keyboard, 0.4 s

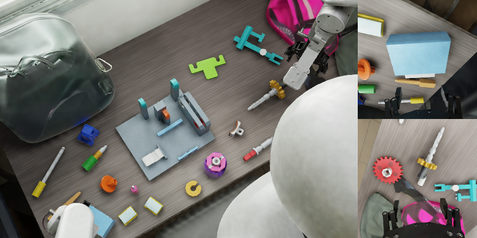R 322 1036 501, 0 100 -1, -87 0 50, 71. L -260 1133 114, -21 97 15, -54 2 -84, 71. Camera 1220, 0 95 32, 100 0 0

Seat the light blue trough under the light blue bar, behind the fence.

L> f3 k1 e1
